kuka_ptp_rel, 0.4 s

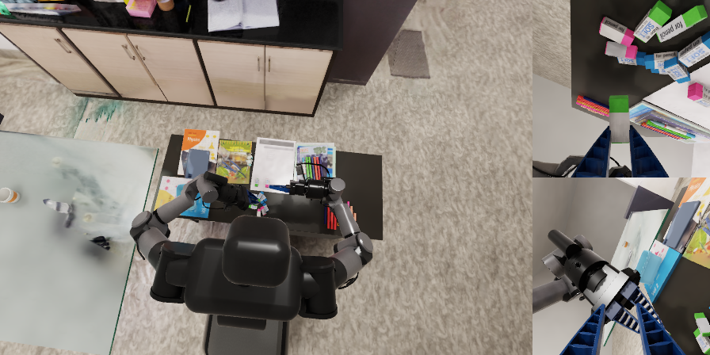R joints -28 -46 29 -74 -141 72 -128, 351 -56 207, 0 100 -4, 41 -4 -91, 31. L joints -27 46 -35 -115 79 62 -72, 299 10 127, 0 -70 -71, 89 33 -32, 16. Camera 63 -47 1266, 30 2 -95, 10 -100 1

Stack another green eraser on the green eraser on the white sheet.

R: PTP_REL {A1 0.31, A2 1.98, A3 -1.45, A4 0.87, A5 1.06, A6 0.99, A7 1.25}
R: GRIP(30.0)
L: PTP_REL {A1 4.20, A2 -9.83, A3 13.38, A4 24.30, A5 35.61, A6 5.96, A7 11.26}
L: GRIP(8.3)
